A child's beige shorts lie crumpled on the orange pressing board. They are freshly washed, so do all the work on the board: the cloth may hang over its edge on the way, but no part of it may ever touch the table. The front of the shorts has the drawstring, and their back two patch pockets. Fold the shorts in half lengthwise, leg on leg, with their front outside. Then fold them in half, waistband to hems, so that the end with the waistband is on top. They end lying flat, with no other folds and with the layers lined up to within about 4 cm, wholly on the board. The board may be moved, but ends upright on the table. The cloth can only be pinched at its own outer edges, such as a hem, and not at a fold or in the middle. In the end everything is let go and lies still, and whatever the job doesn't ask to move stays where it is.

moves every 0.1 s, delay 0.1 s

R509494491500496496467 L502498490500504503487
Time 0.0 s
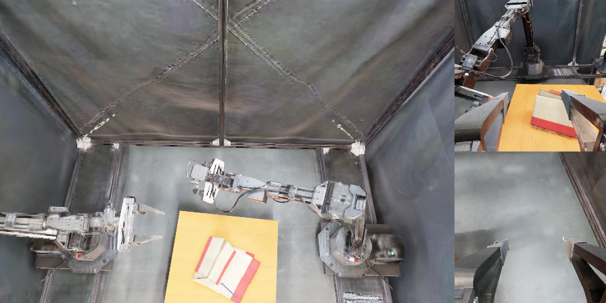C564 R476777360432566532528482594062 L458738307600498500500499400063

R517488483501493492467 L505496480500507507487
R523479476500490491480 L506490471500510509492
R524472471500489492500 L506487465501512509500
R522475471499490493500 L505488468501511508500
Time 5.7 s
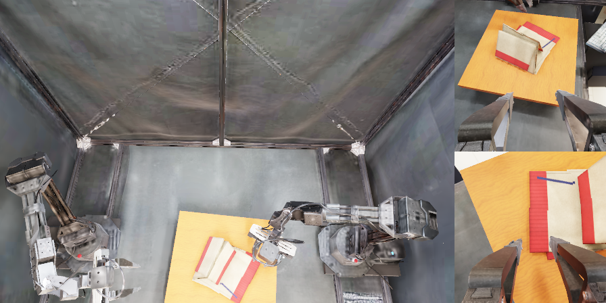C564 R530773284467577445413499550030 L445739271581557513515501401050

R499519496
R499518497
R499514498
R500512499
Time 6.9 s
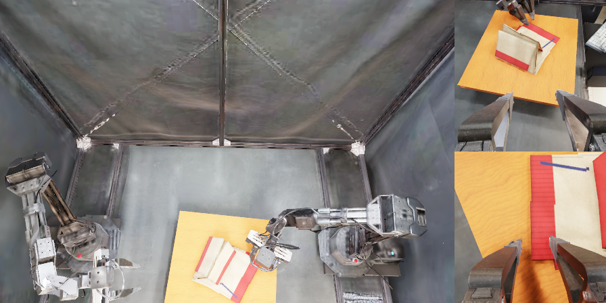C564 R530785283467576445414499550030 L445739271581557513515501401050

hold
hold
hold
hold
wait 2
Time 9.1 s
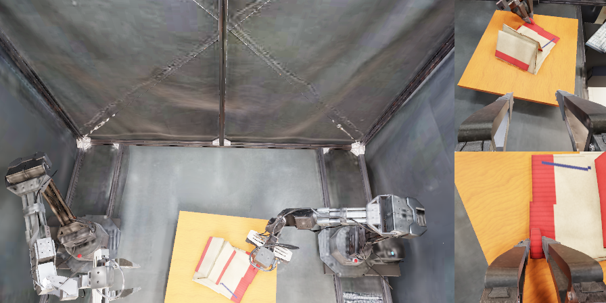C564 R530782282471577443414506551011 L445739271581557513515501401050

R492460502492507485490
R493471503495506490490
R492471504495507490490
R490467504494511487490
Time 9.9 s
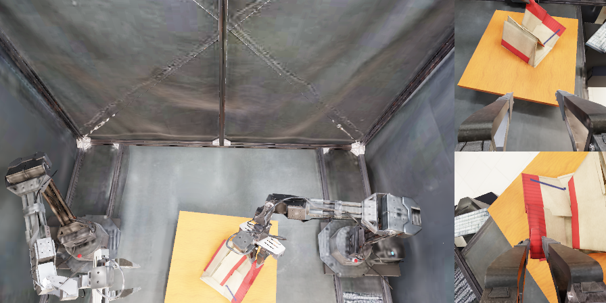C564 R525759282484573434438545565011 L445739271581557513515501401050

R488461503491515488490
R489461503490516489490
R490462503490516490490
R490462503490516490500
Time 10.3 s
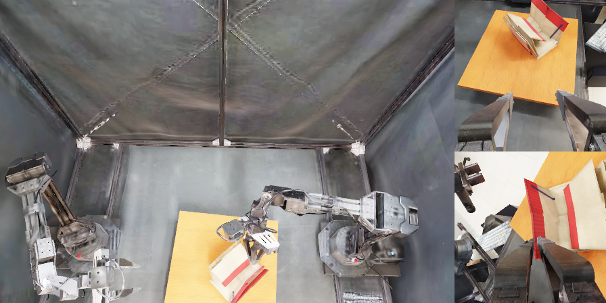C564 R523749282483569430458559568001 L445739271581557513515501401050

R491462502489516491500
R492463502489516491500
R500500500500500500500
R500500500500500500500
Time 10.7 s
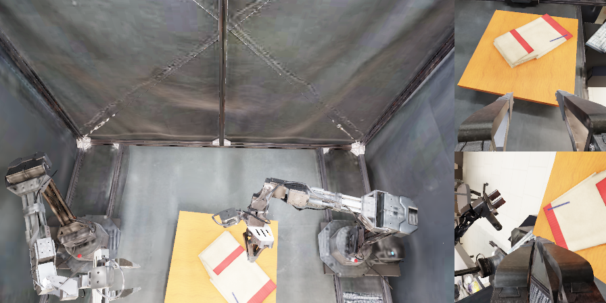C564 R521739283480564426478571567000 L445739271581557513515501401050

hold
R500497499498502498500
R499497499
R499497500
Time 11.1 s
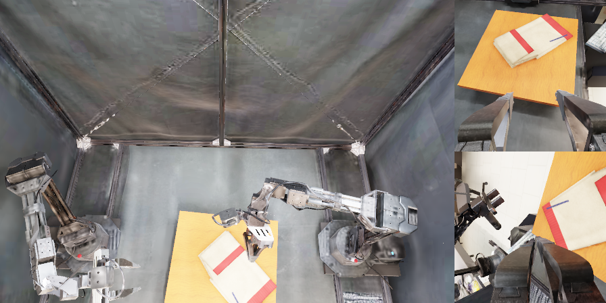C564 R521740283481564426480572567000 L445739271581557513515501401050

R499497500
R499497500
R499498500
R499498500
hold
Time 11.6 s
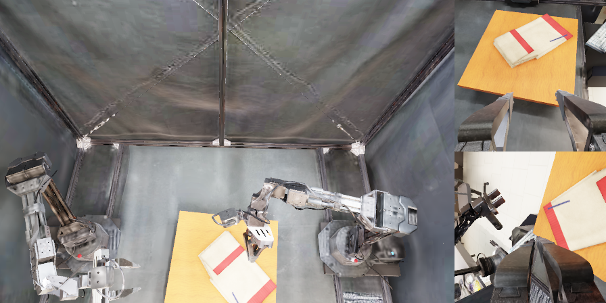C564 R521739282481563425480572566000 L445739271581557513515501401050

R502504497503499504531
R504509494505497507531
R511519488509495510522
R516526483512493512505
R518530479514492514500
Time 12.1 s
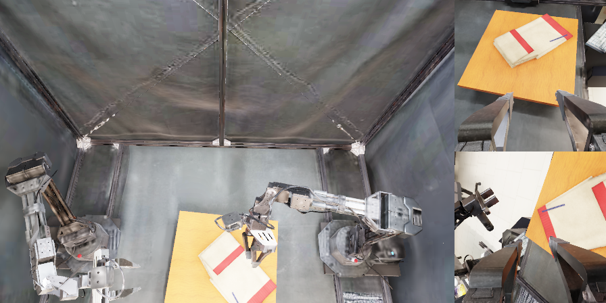C564 R522744280476567430469563571030 L445739271581557513515501401050

R518530480514492515500
R518532481514492515500
R518532481514492515500
R518533481514493515500
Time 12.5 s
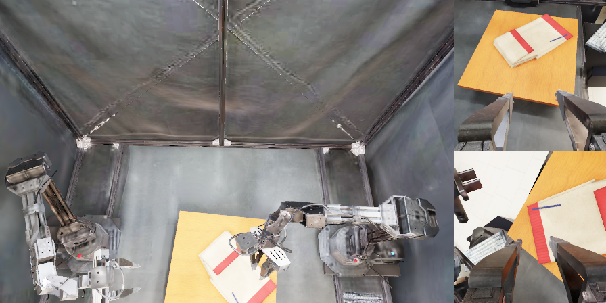C564 R527754273468573439452542577030 L445739271581557513515501401050

R518534481514493515500
R518534482515492514500
R518534482515492514500
R517537483514492514500
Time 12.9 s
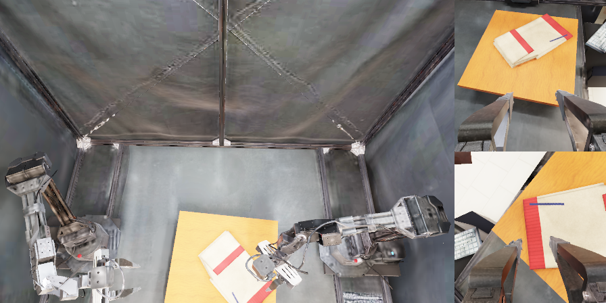C564 R532763266459576449439519577030 L445739271581557513515501401050

R516537485513493513500
R512529491509496509500
R508526495506497504500
R504525499504499502500
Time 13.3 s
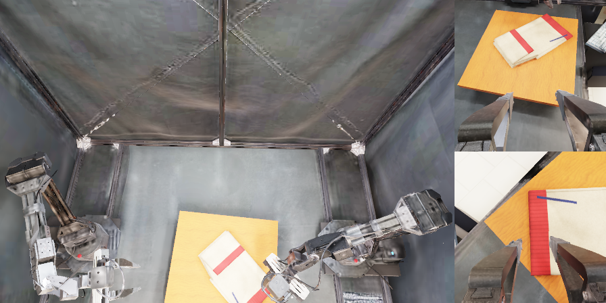C564 R536772262452575455433502574030 L445739271581557513515501401050

R504527500
R505521499
R505518499
R504518500
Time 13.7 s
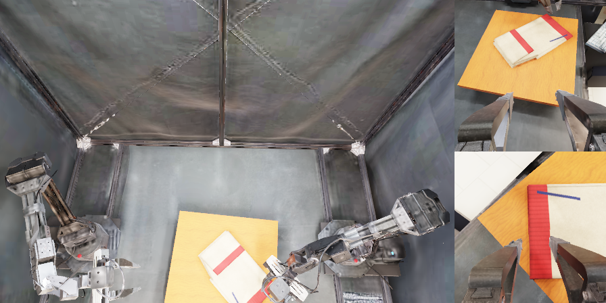C564 R535777261450575456433500574030 L445739271581557513515501401050

R504519500
R504517500
R505517500
R505517500
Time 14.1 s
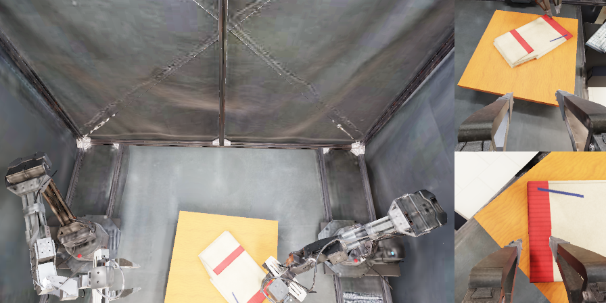C564 R535781261450575456433500574030 L445739271581557513515501401050

R505517500
R506514500
R506511500
R505508500
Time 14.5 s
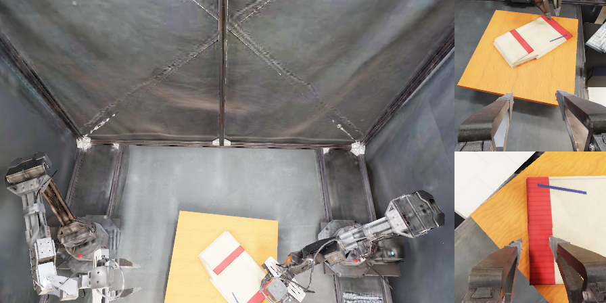C564 R535783261450575456434500575030 L445739271581557513515501401050

R506509500
R506508500
R505508500
R504506500
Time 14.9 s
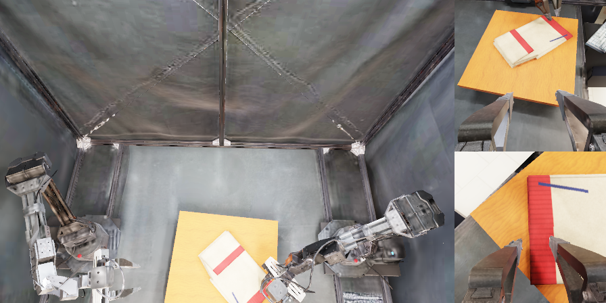C564 R536784261451575456433500574030 L445739271581557513515501401050

R503504501
R502502501
hold
hold
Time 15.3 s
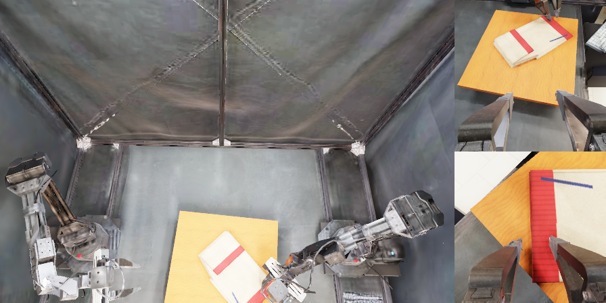C564 R536785261452576456433500574030 L445739271581557513515501401050

hold
hold
R500501500
R500502500
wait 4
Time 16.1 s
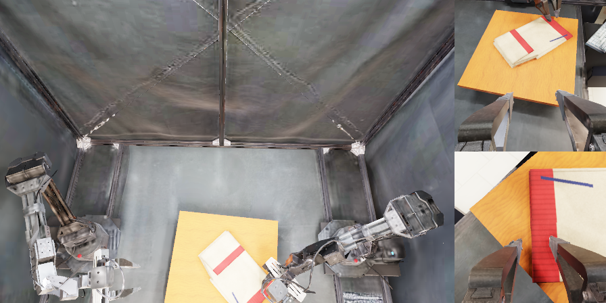C564 R536785261452576456433500574030 L445739271581557513515501401050

R500500500500499500470
R500500500500499500470
R500500500500500500483
R499500501500500500489
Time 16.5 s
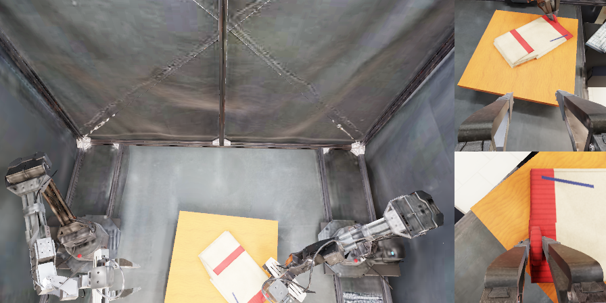C564 R536785261452576456432500574011 L445739271581557513515501401050

R499500501500500500489
R499500501500500500489
hold
hold
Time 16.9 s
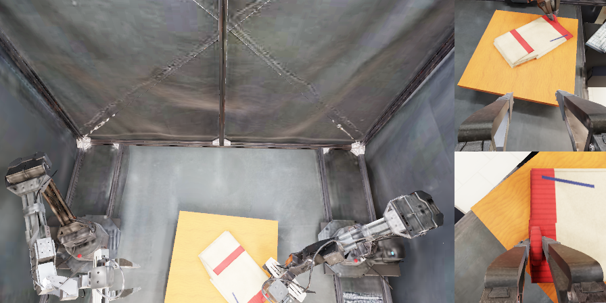C564 R537785261452576456432500573011 L445739271581557513515501401050

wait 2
R496487501496502496490
R493475503492503492490
R486460505488505490490
R480450506486506489490
R477447508484507489490
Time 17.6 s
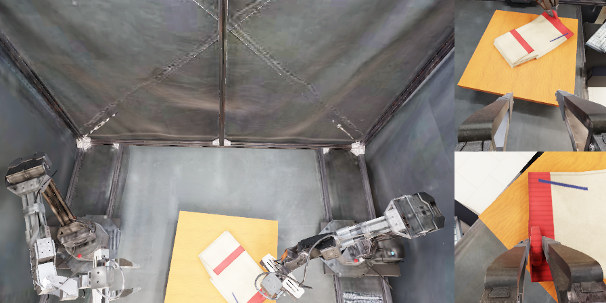C564 R534776262460576449437518576011 L445739271581557513515501401050

R475448509484509489490
R473450509484510489490
R473450508484510490490
R473451508484511491490
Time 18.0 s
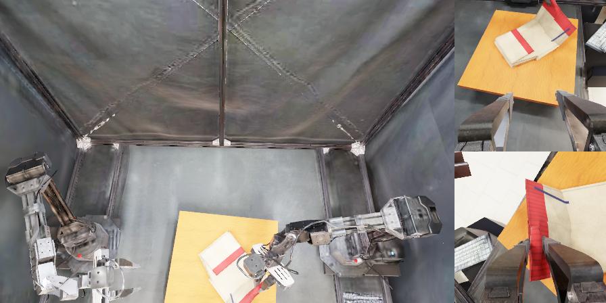C564 R526760266465571439451542577011 L445739271581557513515501401050

R473451508484512492490
R474451508484512493490
R475451508484512493490
R476451508484513494490
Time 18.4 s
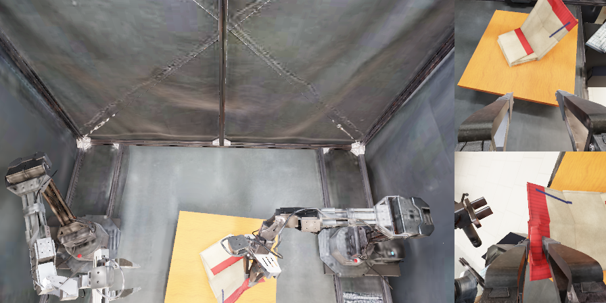C564 R518748269463564432467559574011 L445739271581557513515501401050

R477451507484513495490
R478451507483514496490
R478450507483514496490
R480449507484514497490
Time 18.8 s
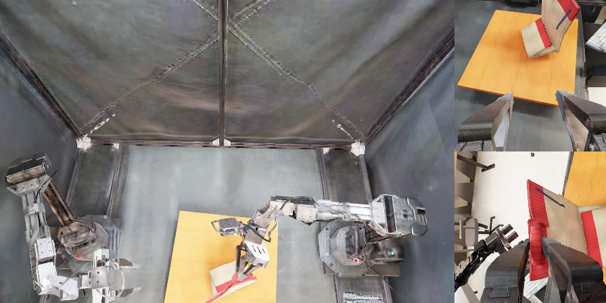C564 R510732272456552427489577562011 L445739271581557513515501401050

R483446506484514497490
R486443505484514499490
R487441504484515500490
R490438503484515501490
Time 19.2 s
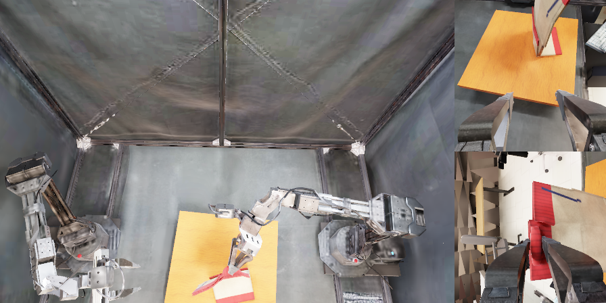C564 R504717274446541427506589546011 L445739271581557513515501401050

R493435503485516502490
R497440503487514503490
R499446501489511504490
R501462499494506504490
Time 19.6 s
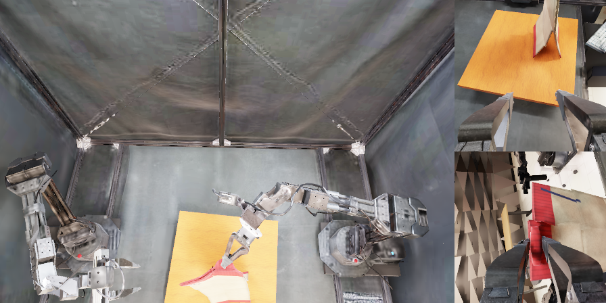C564 R501701276434531432515595528011 L445739271581557513515501401050

R504474497498502505490
R505482496500500505490
R506484495500500504490
R505485496500500504490
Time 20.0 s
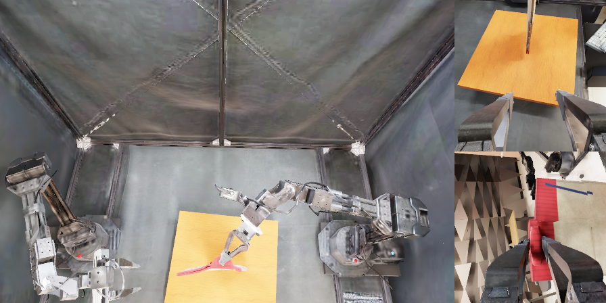C564 R500698277432529433516595526011 L445739271581557513515501401050

R506485495501500504490
R505489496501499503490
R502494498
R501497500
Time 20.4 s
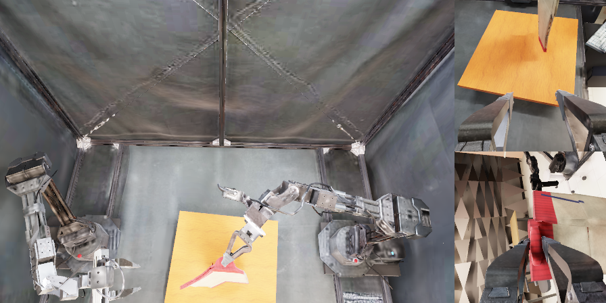C564 R502695275431528433512596526011 L445739271581557513515501401050

R501499500
hold
hold
hold
